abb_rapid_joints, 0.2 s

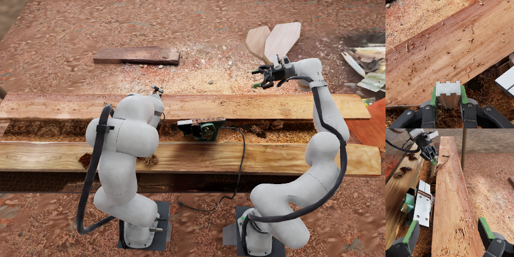R joints -52 77 79 -62 -4 96 -90, 725 -266 305, -4 93 -35, 100 5 1, 85. L joints -17 16 12 -130 -77 167 93, 614 277 134, 49 -22 -84, -42 -91 -1, 29. Camera -125 41 1246, 48 1 -88, 6 -100 1
T_ROB_R: MoveAbsJ [-51.7,77.2,79.0,-61.9,-4.0,96.4,-89.9], vmax, fine, tool0;
T_ROB_R: g_MoveTo 85.4;
T_ROB_L: MoveAbsJ [-16.8,16.1,11.7,-129.6,-76.6,167.5,93.4], vmax, fine, tool0;
T_ROB_L: g_MoveTo 29.4;

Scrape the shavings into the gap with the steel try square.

T_ROB_R: g_MoveTo 85.3;
T_ROB_L: MoveAbsJ [-16.6,8.5,11.6,-138.3,-82.9,170.3,96.7], vmax, fine, tool0;
T_ROB_L: g_MoveTo 0.0;
